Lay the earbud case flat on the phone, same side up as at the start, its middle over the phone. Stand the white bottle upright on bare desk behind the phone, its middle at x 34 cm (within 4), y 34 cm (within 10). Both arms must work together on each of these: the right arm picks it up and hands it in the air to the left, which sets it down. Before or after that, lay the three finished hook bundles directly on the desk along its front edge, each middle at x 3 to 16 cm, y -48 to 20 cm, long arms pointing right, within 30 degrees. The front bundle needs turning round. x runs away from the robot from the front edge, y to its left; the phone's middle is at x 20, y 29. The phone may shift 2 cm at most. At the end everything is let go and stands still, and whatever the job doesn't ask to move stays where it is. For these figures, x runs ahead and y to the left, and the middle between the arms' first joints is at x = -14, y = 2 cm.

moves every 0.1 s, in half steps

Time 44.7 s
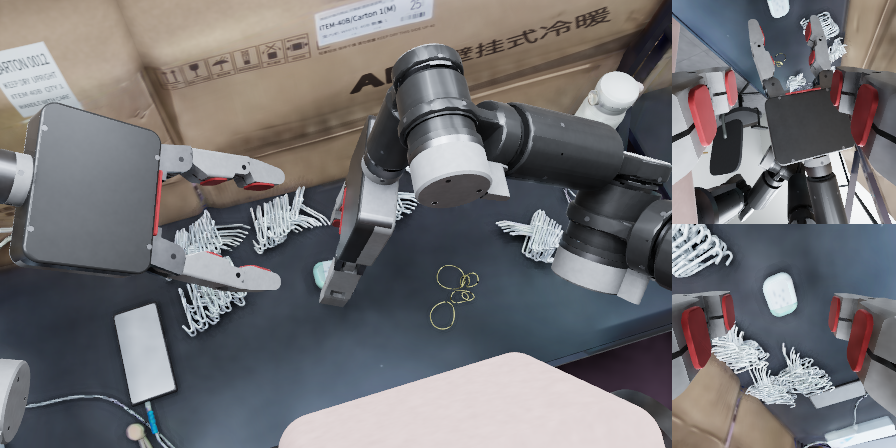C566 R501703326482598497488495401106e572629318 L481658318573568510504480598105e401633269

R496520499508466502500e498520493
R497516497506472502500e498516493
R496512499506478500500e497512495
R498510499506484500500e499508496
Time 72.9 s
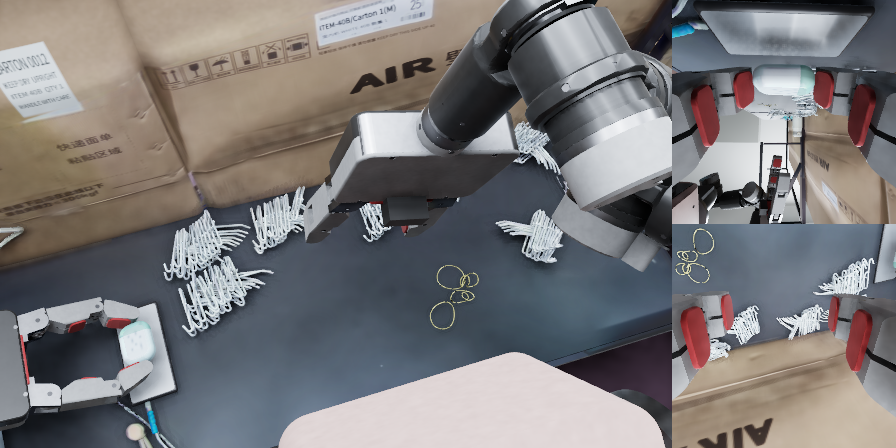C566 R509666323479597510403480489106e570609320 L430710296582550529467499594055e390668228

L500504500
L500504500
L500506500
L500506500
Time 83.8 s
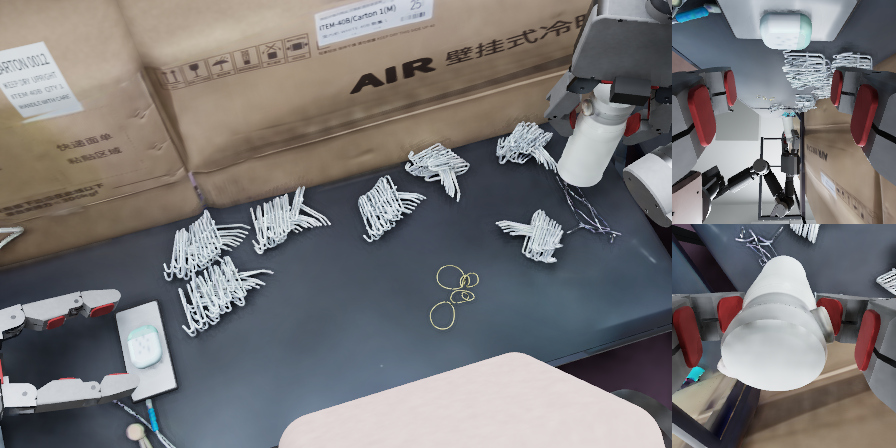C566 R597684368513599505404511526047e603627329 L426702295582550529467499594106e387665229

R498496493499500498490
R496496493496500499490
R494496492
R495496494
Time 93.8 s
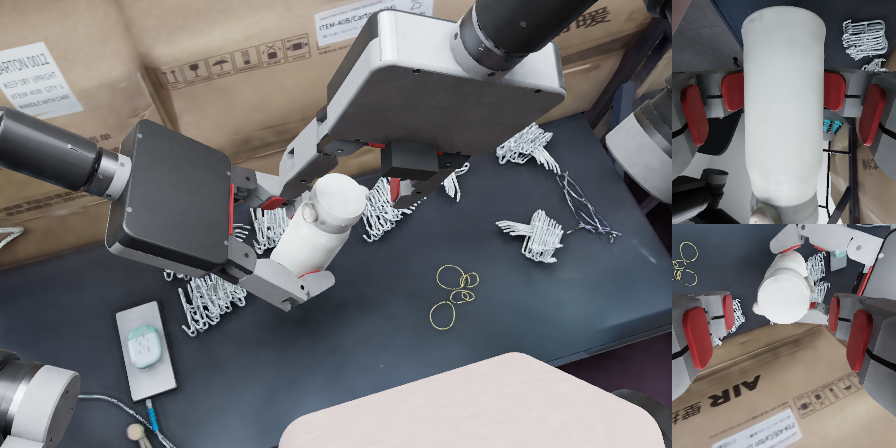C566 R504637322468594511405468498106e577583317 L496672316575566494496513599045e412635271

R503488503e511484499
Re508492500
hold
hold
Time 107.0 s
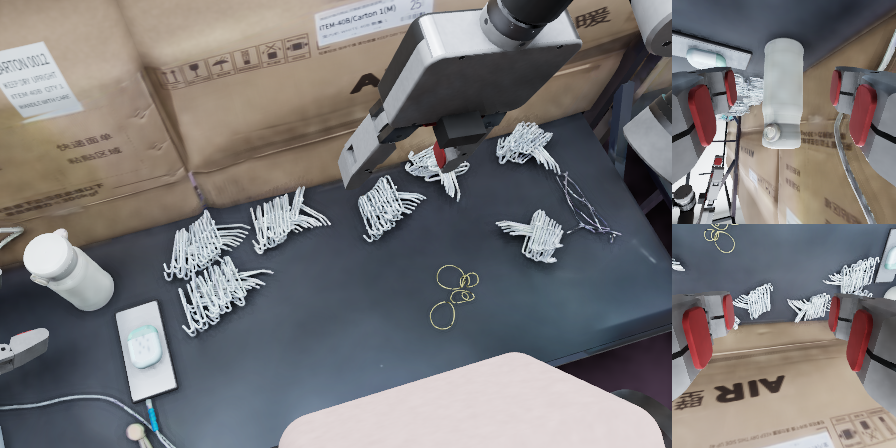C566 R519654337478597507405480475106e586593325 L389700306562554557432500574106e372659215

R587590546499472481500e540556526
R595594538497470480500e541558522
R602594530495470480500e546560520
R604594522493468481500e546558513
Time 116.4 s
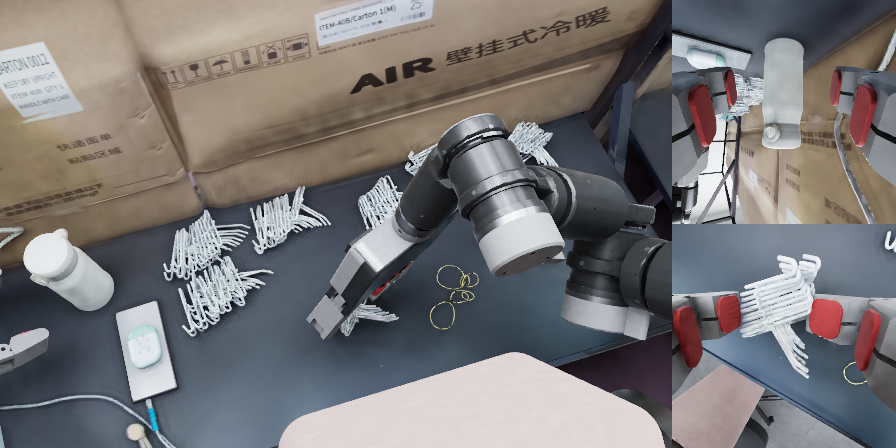C566 R505707308477597493572522566044e575645313 L389700306562554557432500574106e372659215

R460482474509460511490e479498488
R464482475509464511490e482500489
R467484476508466509490e484500489
R471486479508470509490e486498490
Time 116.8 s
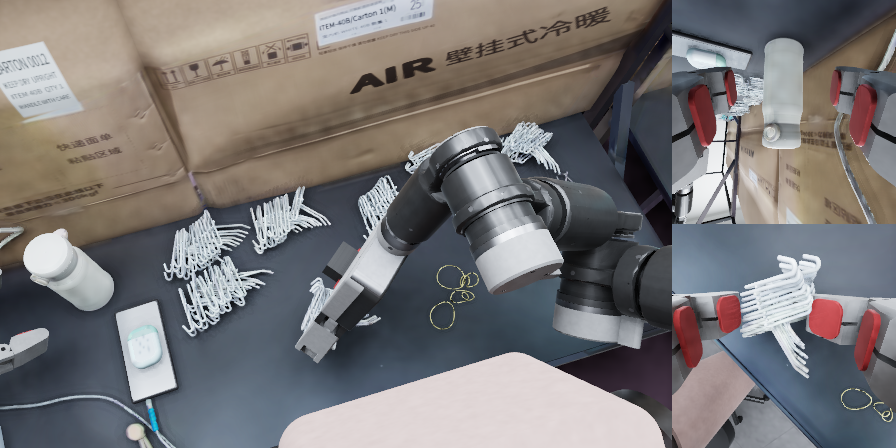C566 R498704303472596492550521584044e572645311 L389700306562554557432500574106e372659215

R474486482508474509490e490500493
R478488483507478506490e490500493
R481490486505482506490e492498493
R484492489503484505490e495500494
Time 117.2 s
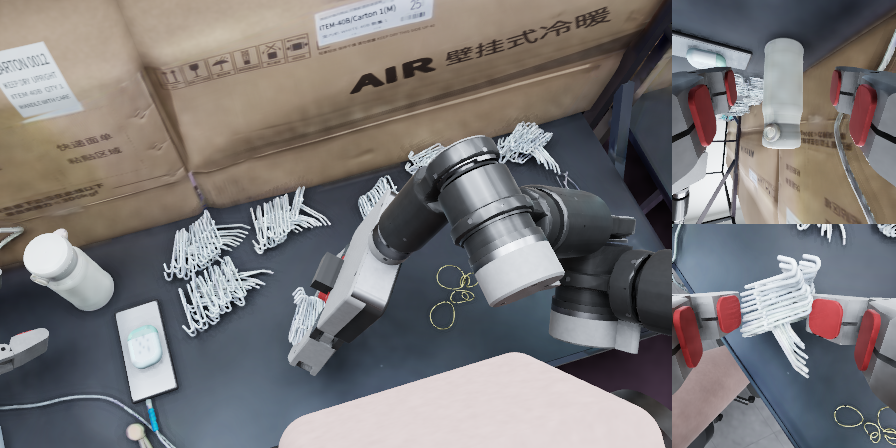C566 R493701300468594492535520592044e570645309 L389700306562554557432500574106e372659215

R492494493503488503490e495500496
R495496494501494502490e497500497
Re500500500
hold
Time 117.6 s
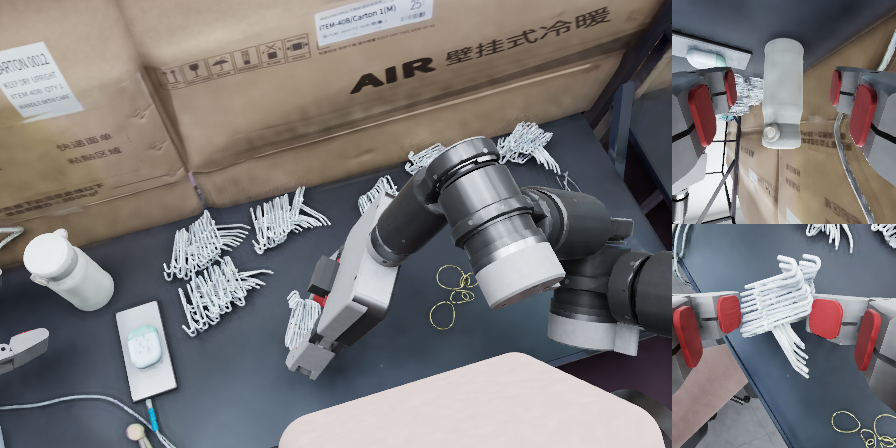C566 R492701299467594491531519593044e569645309 L389700306562554557432500574106e372659215

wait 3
R499508502
R499516502
R500518500
R500520500
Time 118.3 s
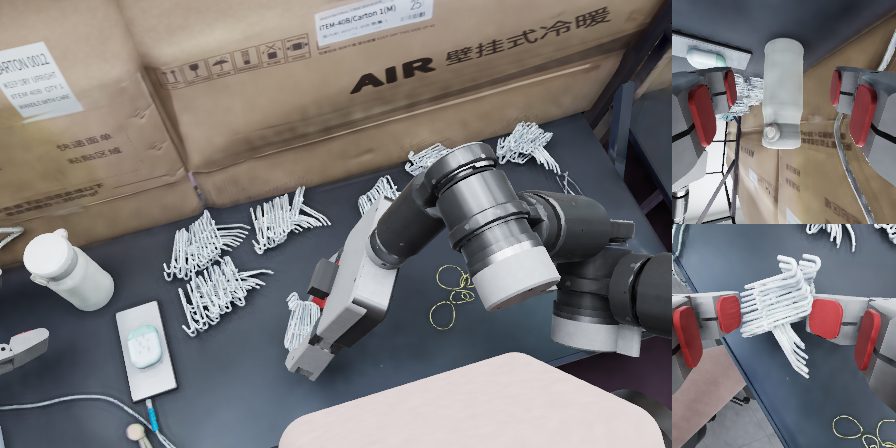C566 R492703299467594491530520593044e570647308 L389700306562554557432500574106e372659215

R500520500502502499490
R502520501
R500518500
R500520500
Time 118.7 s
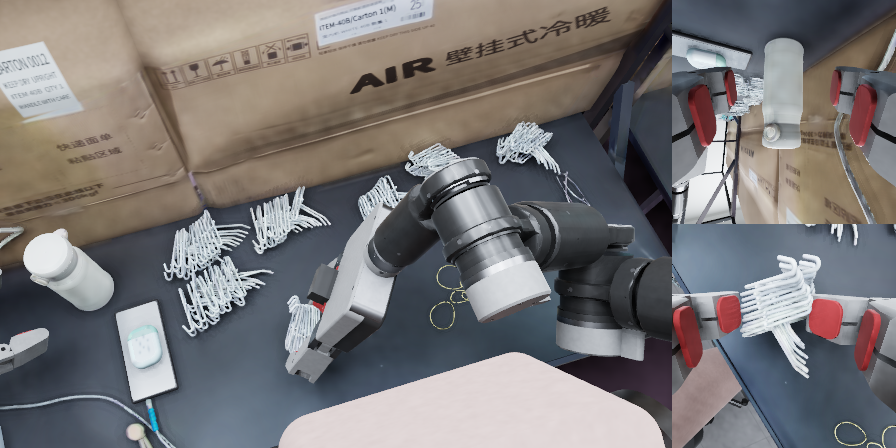C566 R492707299467594492531518593044e571649308 L389700306562554557432500574106e372659215

R500520500
R502520501
R502518501e501520484
R500518500e499520481
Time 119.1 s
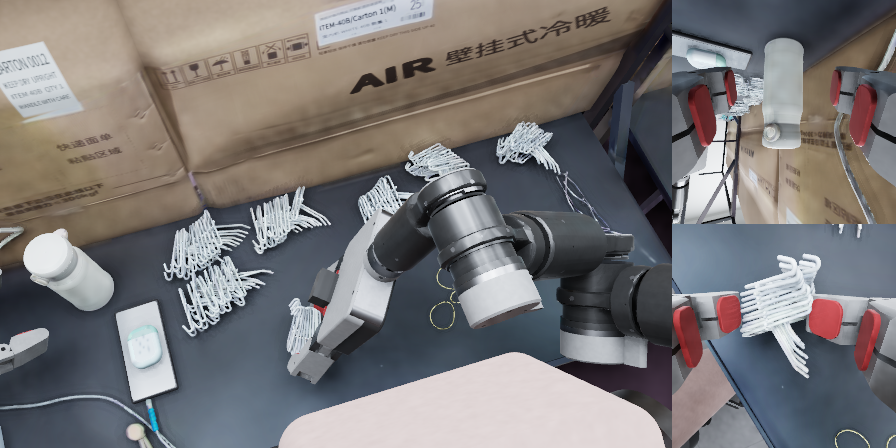C566 R492711300467594493531518593044e572651306 L389700306562554557432500574106e372659215

R499518498
R501518498
R502516501
R502512501
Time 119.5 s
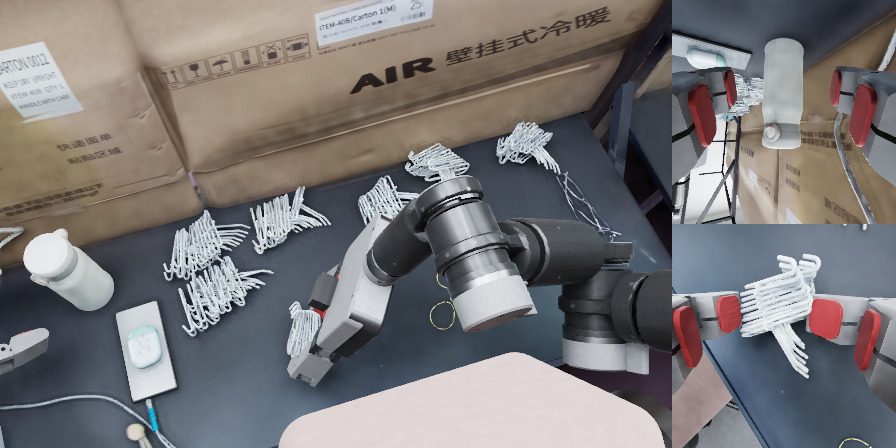C566 R492715299467594492531518593044e573654305 L389700306562554557432500574106e372659215

R500506500500500500540
R500502500500500500540
R500500500500500500540
R500500500500500500522
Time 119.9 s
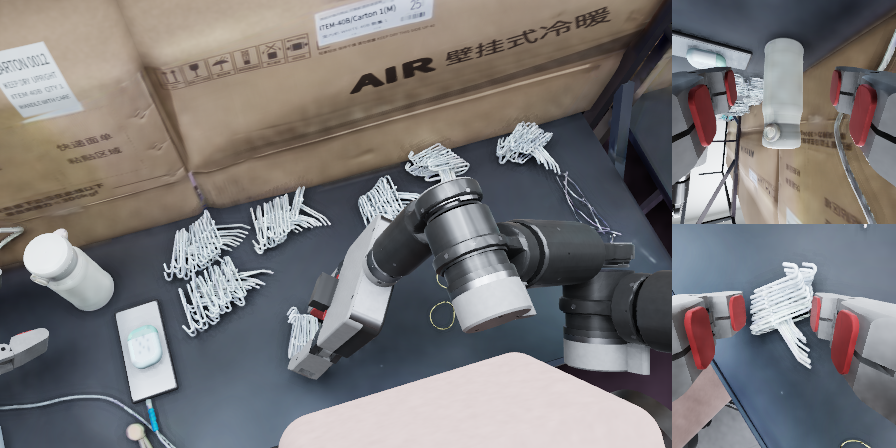C566 R492715299467594492531518593081e573654305 L389700306562554557432500574106e372659215

R500500500500500500520
R500500500500500500507
hold
hold
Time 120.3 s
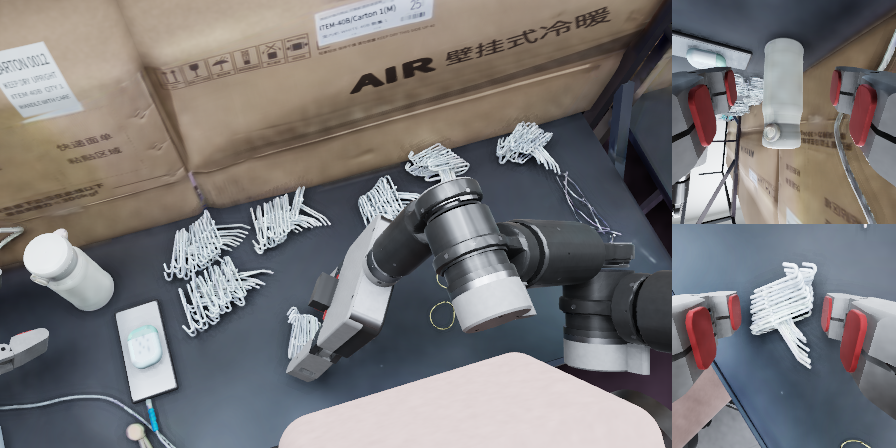C566 R492715299467594492531518593094e573654305 L389700306562554557432500574106e372659215

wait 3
R502494501
R506486502
R506482502e493500494
R506482502e492500493
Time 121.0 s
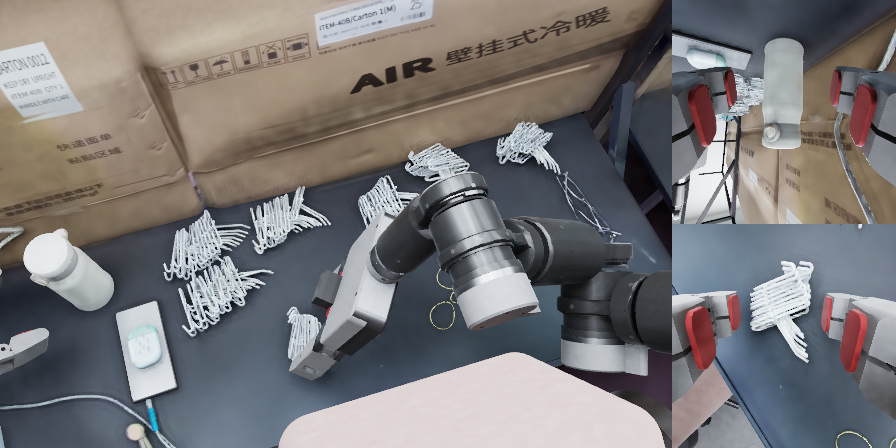C566 R493713300468594493531518593095e573654305 L389700306562554557432500574106e372659215

R502484499
R504484501
R506484502
R506482502
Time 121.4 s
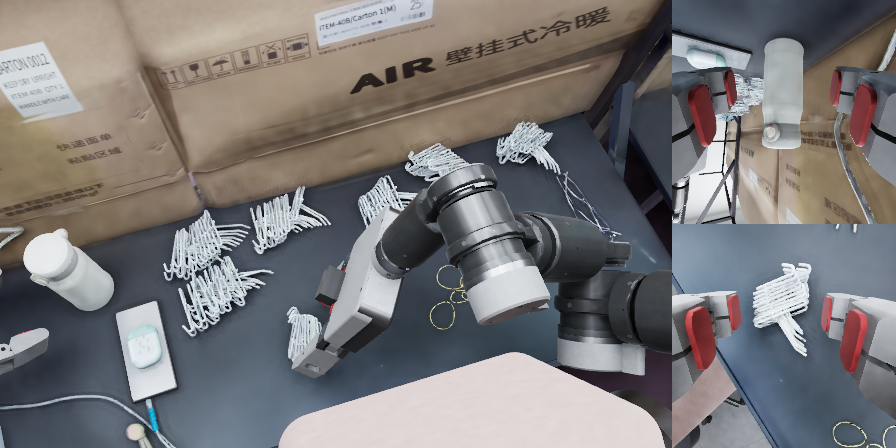C566 R494710300468594493531518593095e572653305 L389700306562554557432500574106e372659215

R506482502
R504484501
R504486501500500500513
R504484501500500500513
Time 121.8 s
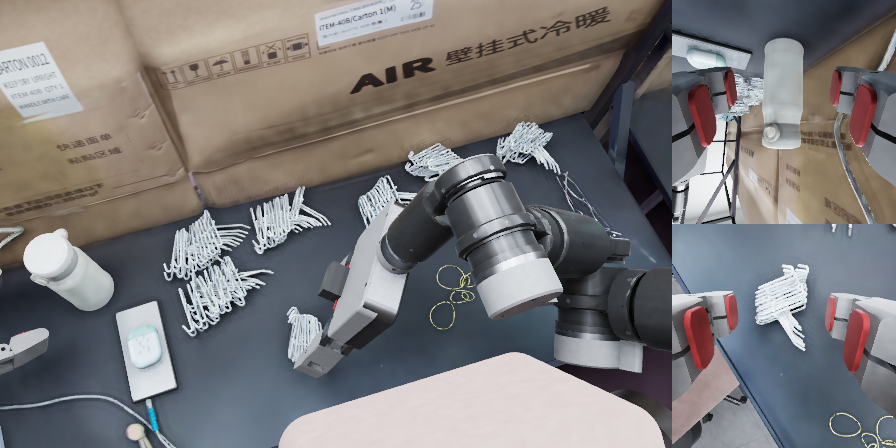C566 R495706300468594492531518593104e571651305 L389700306562554557432500574106e372659215

R506482502
R506480502
R504484501
R504486501e504488514
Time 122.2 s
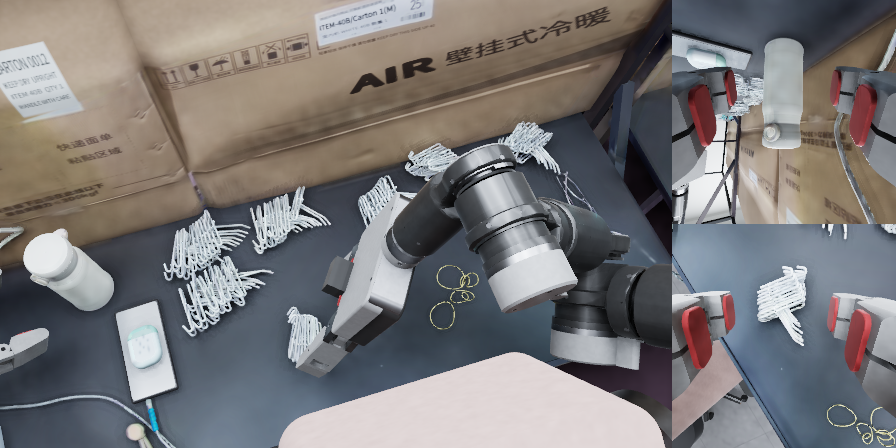C566 R496703300468594492531518593106e570650306 L389700306562554557432500574106e372659215

R506484502e506486516
R507482506
R505482504
R504486501
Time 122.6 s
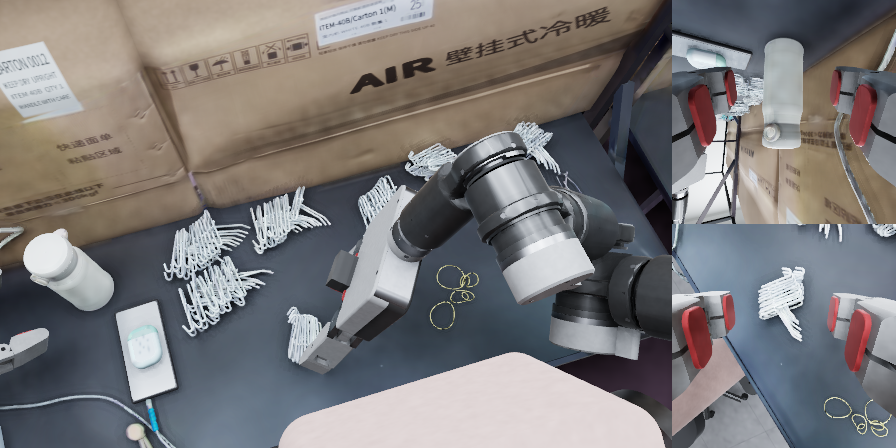C566 R498700301468594492531518593106e570647308 L389700306562554557432500574106e372659215

R502492501
hold
hold
hold
R545520559503510488500e522498519
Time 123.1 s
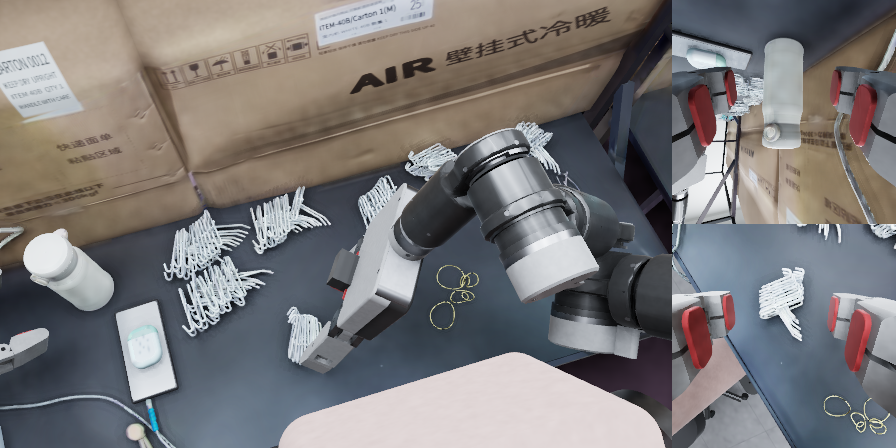C566 R498699301468594493531518593106e570647308 L389700306562554557432500574106e372659215

R657546683510536465500e569486555
R751540754513558454500e608470579
R664514654508538473500e572478548
R603496584504522485500e542482527
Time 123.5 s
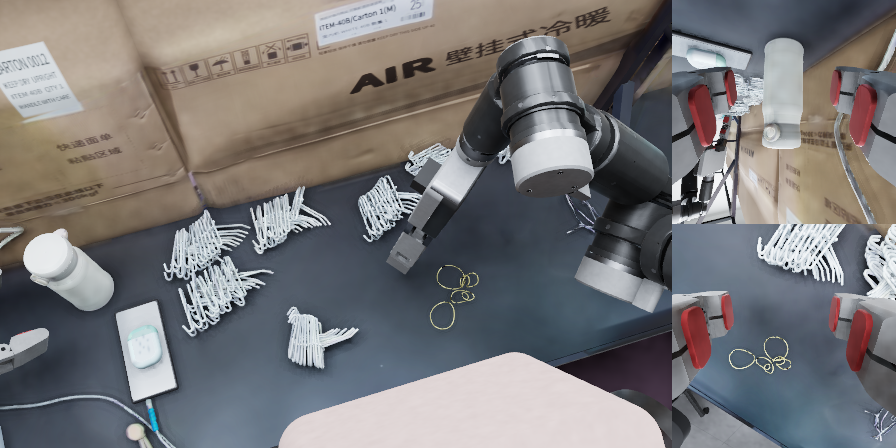C566 R535705339492600505560501580106e586643320 L389700306562554557432500574106e372659215

R556496543502512492500e523488515
R522498519501506498500
hold
hold
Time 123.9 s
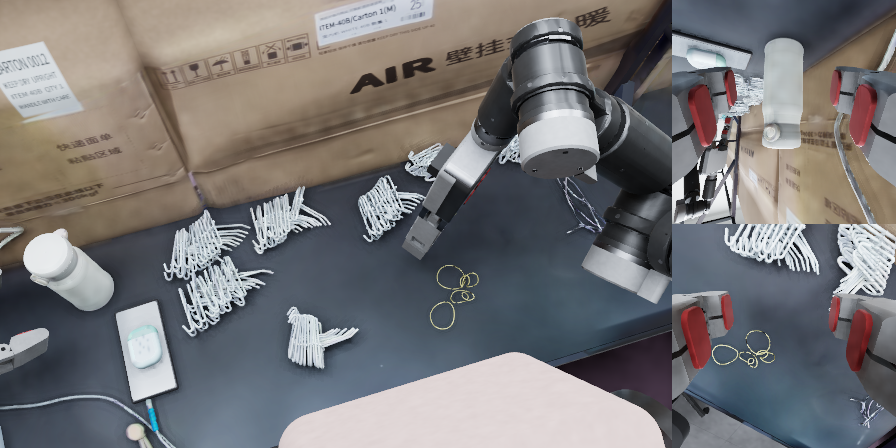C566 R540705343494600506563499578106e590641322 L389700306562554557432500574106e372659215

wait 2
R528506519501506496500e513498506
R599518566504520487500e549496516
R681522609506538479500e591490524
R729514621507548475500e612482524
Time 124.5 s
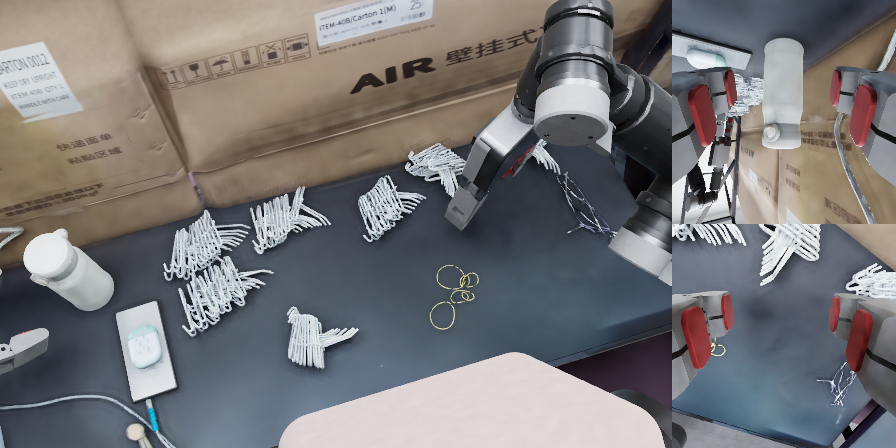C566 R566708358506599509575490565106e600640324 L389700306562554557432500574106e372659215

R723502600507544477500e606476516
R656494560504530485500e571480508
R564494523502512494500e529490502
R513498506
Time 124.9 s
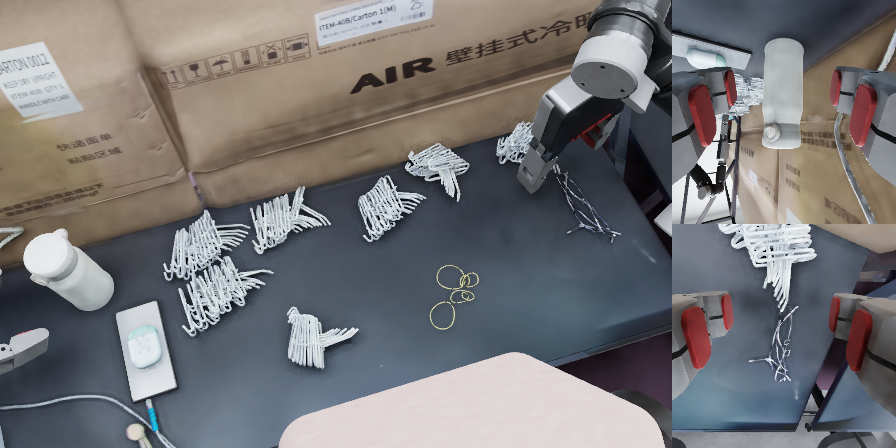C566 R592707369517598509584481550106e614637326 L389700306562554557432500574106e372659215

hold
hold
hold
R500502500500500500460
R500502500500500500460
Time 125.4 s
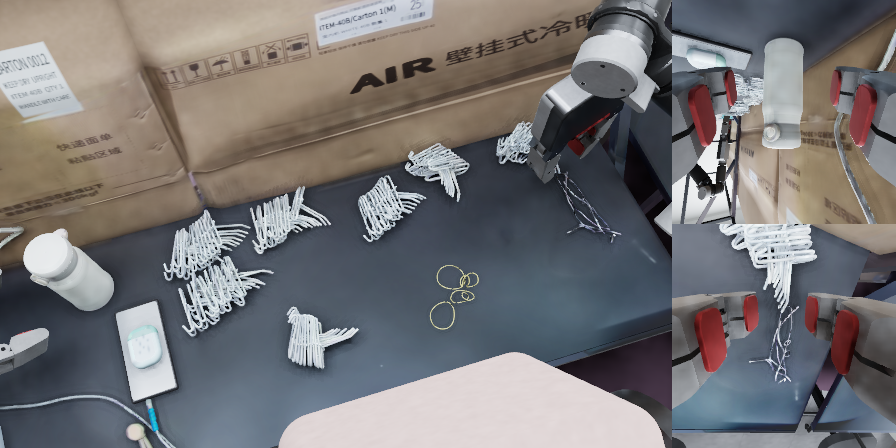C566 R592707369517598510584481550056e614637326 L389700306562554557432500574106e372659215

R504504495501500498477
R507506492501500498468
R506512495500500500513e519500499
R504518501e521496500
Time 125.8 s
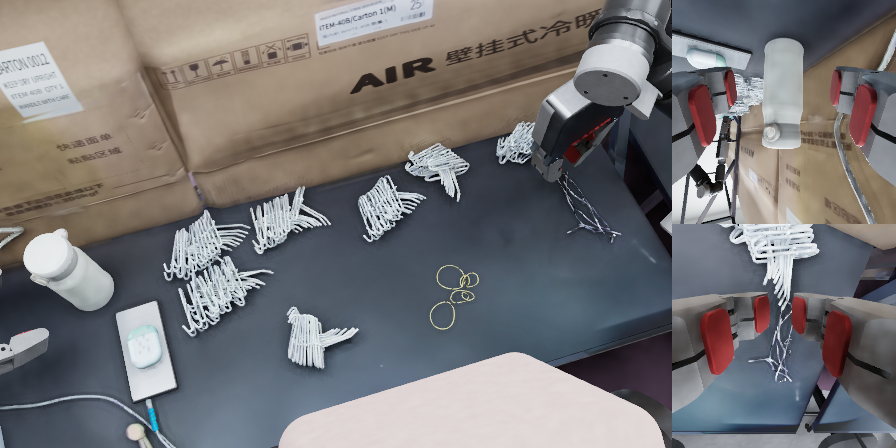C566 R592709368517598510584481550033e616638326 L389700306562554557432500574106e372659215

R508518502500500500506
R506518502
R504520501
R504520501500500500505
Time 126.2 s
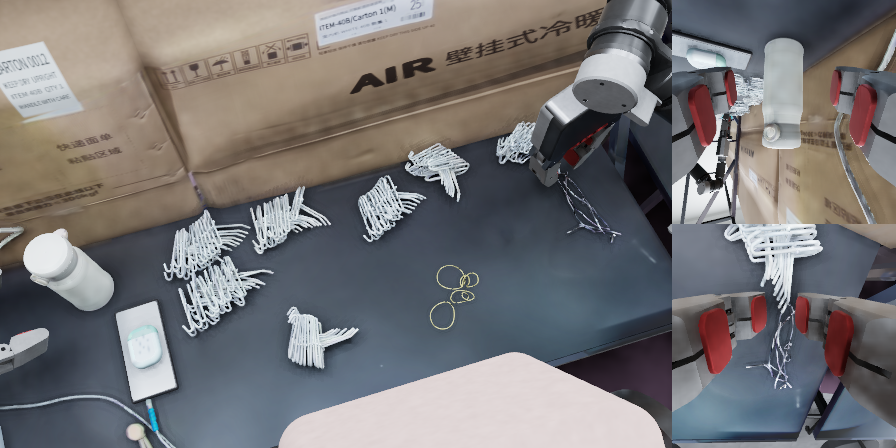C566 R593713369516598510584481551036e618639325 L389700306562554557432500574106e372659215

R504520501
R504520501
R504520501501500498505e515494500
R504520501e516492501
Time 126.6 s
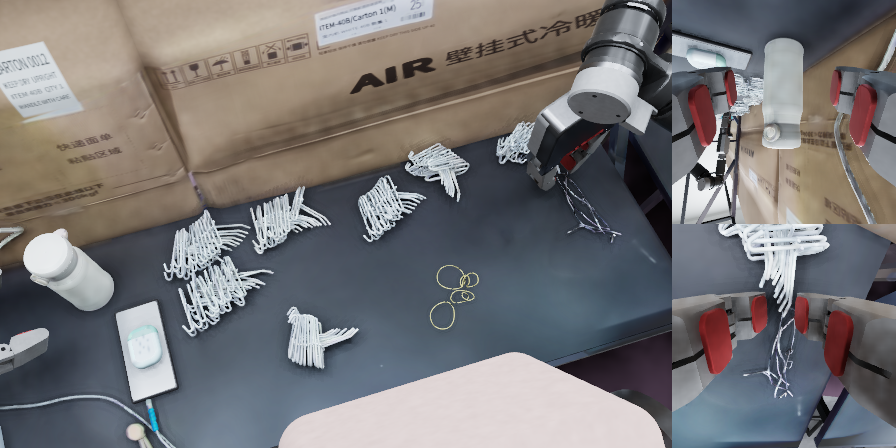C566 R594717369517598510584480551033e619640325 L389700306562554557432500574106e372659215

R508516502
R504514499500500500506
R502510499500500500487
R502506501500502500488
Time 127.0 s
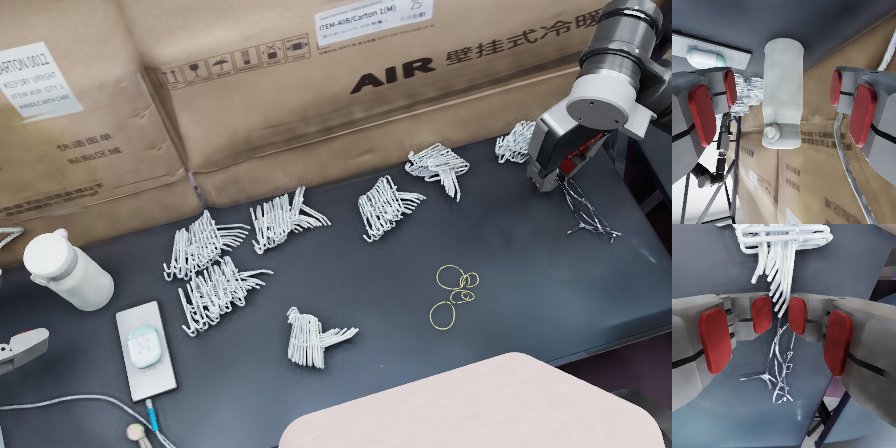C566 R594720369517598510584480551022e621640325 L389700306562554557432500574106e372659215

R502506501500502500495
R500506500500500500491
R500504500e510490503
Re509488505
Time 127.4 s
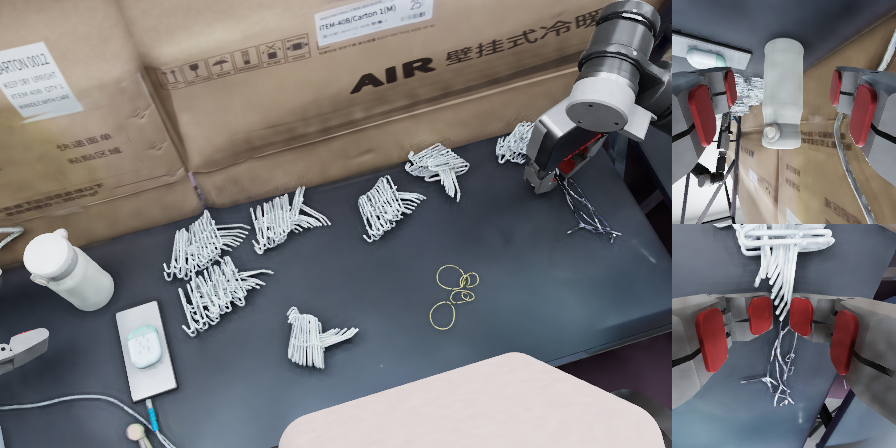C566 R594720369517598510584480551015e621639325 L389700306562554557432500574106e372659215

hold
hold
R492500498500504500500
R485500496500508500500
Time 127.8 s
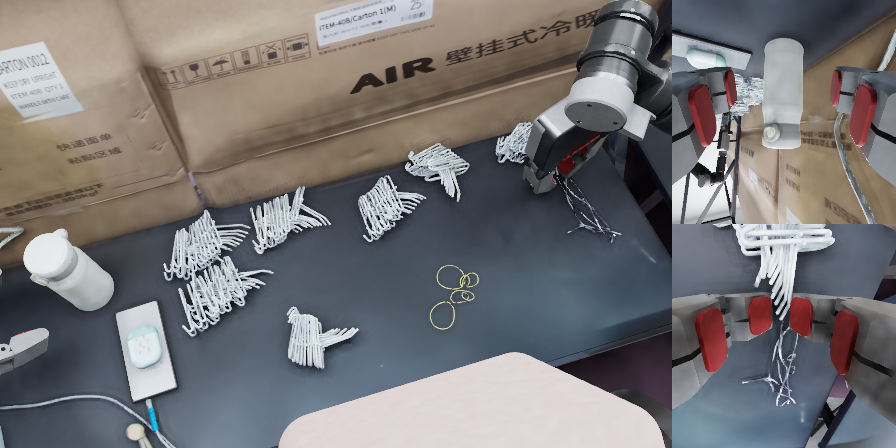C566 R593721369517598510585480549015e621639325 L389700306562554557432500574106e372659215

R485500496500508500500
R485500496500510500500
R483500495500512500500
R481500493500512500500
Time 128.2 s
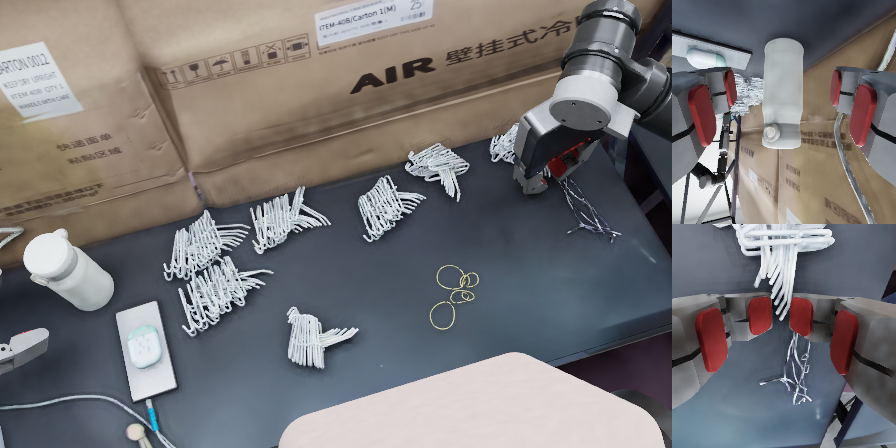C566 R590721368518598508588480543015e617639325 L389700306562554557432500574106e372659215

R489500495500508500500
R489502495500510500500
R485500494500514500500
R481500493499514502500
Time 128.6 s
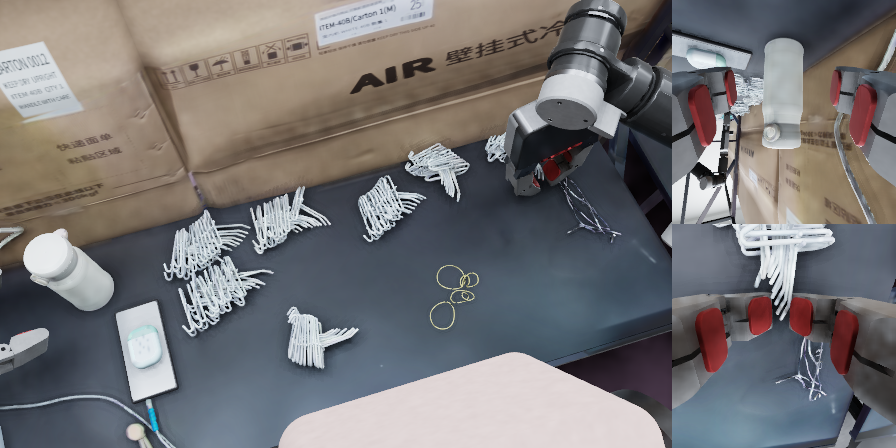C566 R587721366519598506592480534015e613639326 L389700306562554557432500574106e372659215

R485500494500512500500
R488500492500514500500
R486500490500516500500
R484500489500516500500
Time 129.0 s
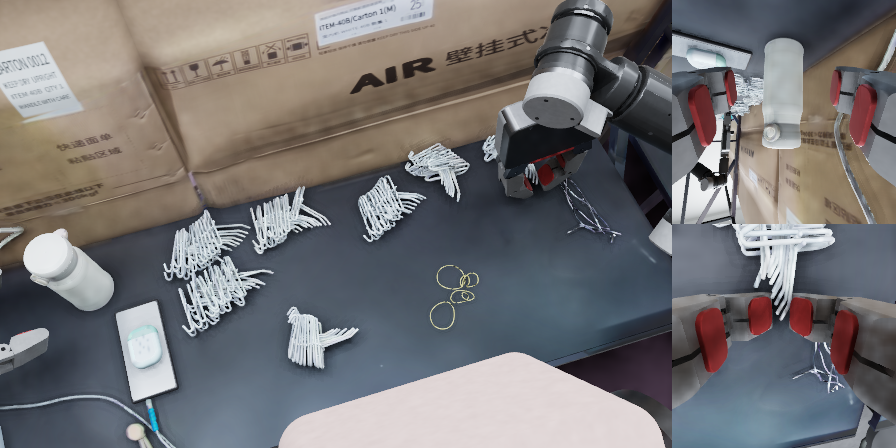C566 R584721364519598504595480524015e610639326 L389700306562554557432500574106e372659215

R488500492500512500500
R488500492500514500500
R486500490500518500500
R485500487500518500500
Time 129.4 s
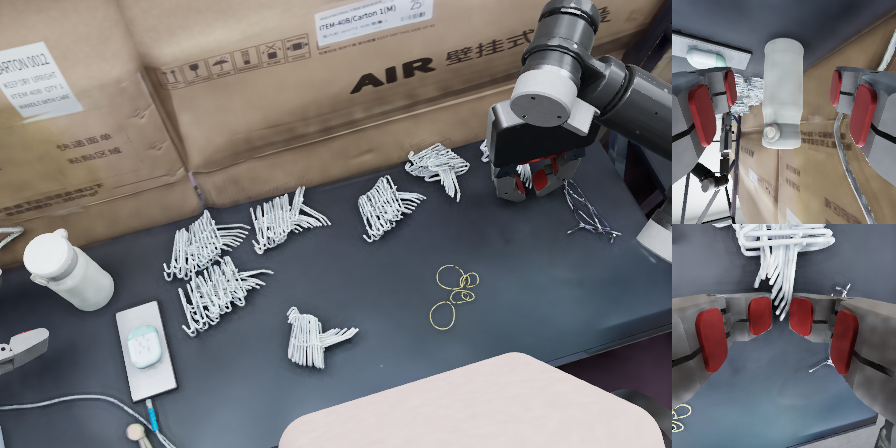C566 R582721362520598502597480512015e606640326 L389700306562554557432500574106e372659215

R492500491500512500500
R492500491500512500500
R491500489502518501500
R491500489500516500500
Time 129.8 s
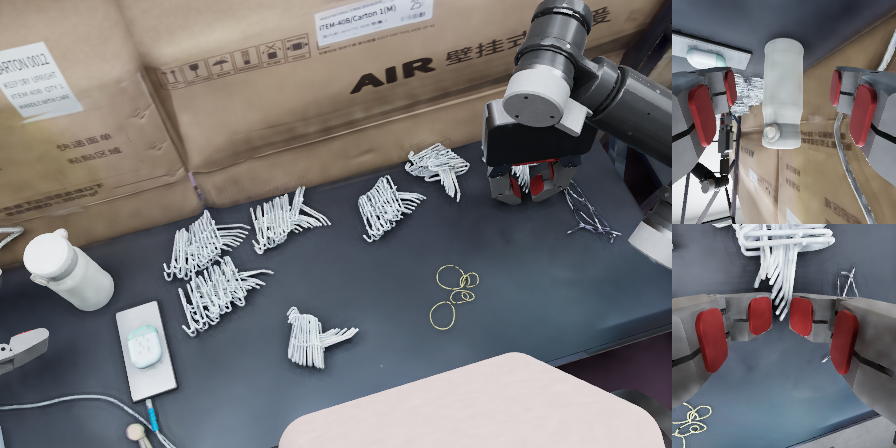C566 R580721360520598500598480501015e604640325 L389700306562554557432500574106e372659215

R489502488500516500500
R489500486500520500500
R493500490500514500500
R493500490500514500500
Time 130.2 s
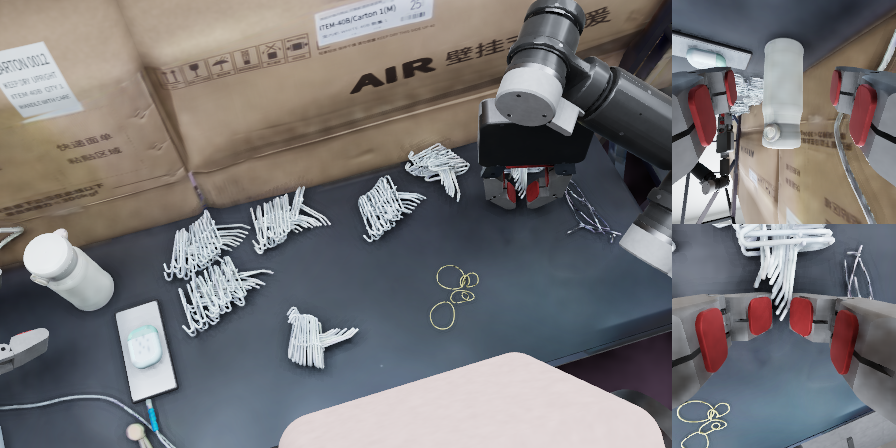C566 R578721358520598498598480491015e602640325 L389700306562554557432500574106e372659215

R492500485500518500500
R492500485500518500500
R492502485500518500500
R496498493500510500527
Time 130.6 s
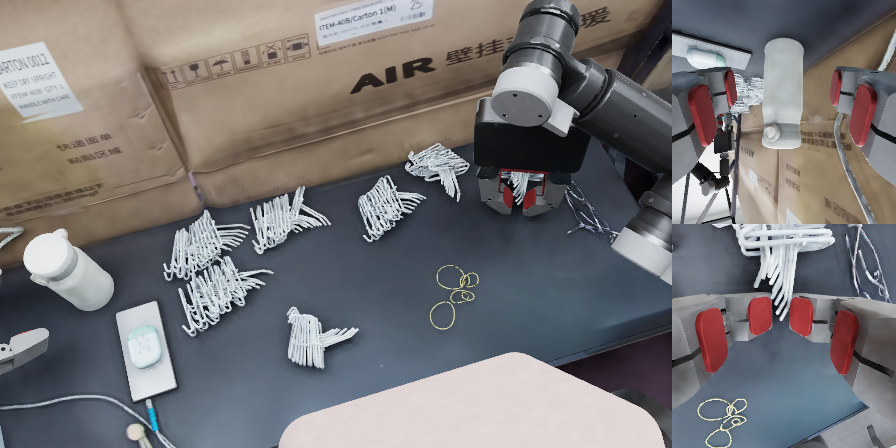C566 R576721355519598495595480477023e600641324 L389700306562554557432500574106e372659215

R499494498500502500527
R500494500502500501508
R499496502
R498492501500500500505
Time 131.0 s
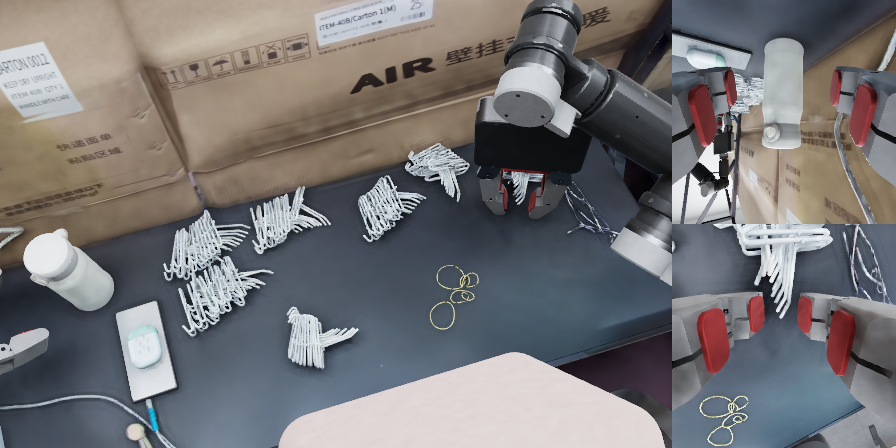C566 R576719355519598496595480476040e600641324 L389700306562554557432500574106e372659215

R498484501
R498488501
R498488501500500500505
R498484501
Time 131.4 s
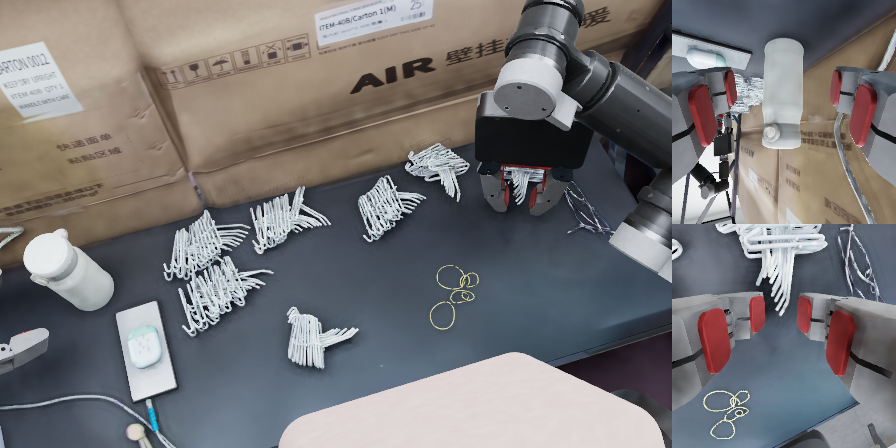C566 R576716355519598496595480476038e599640325 L389700306562554557432500574106e372659215

R498490501
R498490501
R498484501
R497488503
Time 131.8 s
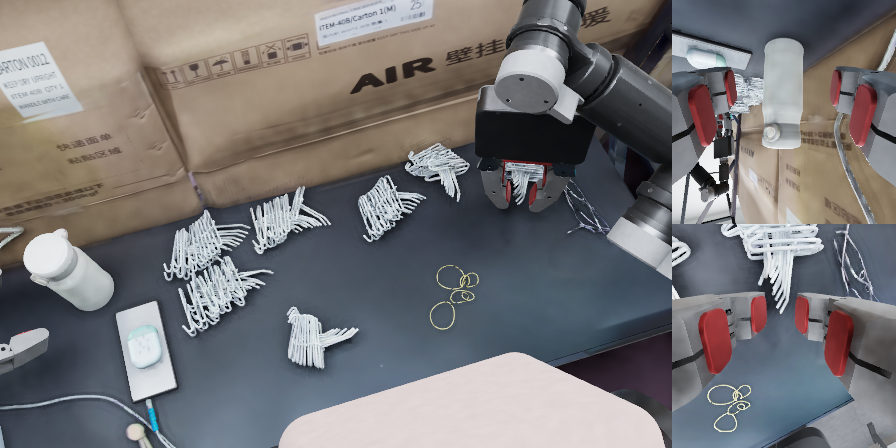C566 R576714355520598496595480476038e598638325 L389700306562554557432500574106e372659215

R497488503
R498484501
R498488501
R498488501
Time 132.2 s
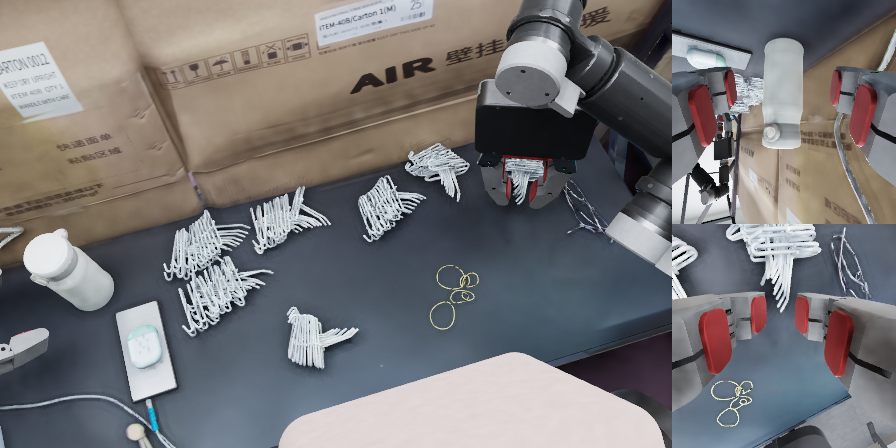C566 R575711355519598496595480476039e597636326 L389700306562554557432500574106e372659215

R498484501
R498490501
R498490501500500500540
R498484501500500500540
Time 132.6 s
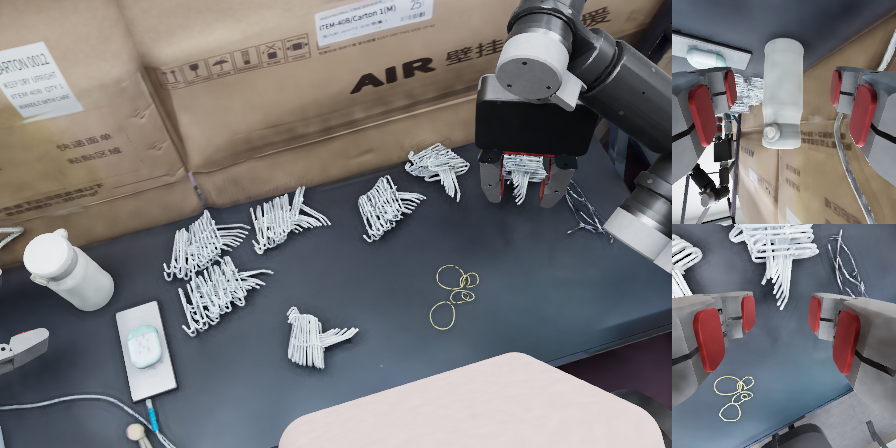C566 R575709355519598496595480476071e596635326 L389700306562554557432500574106e372659215

R498488501500500500540
R499496502500500500529
R499500502500500500513
hold
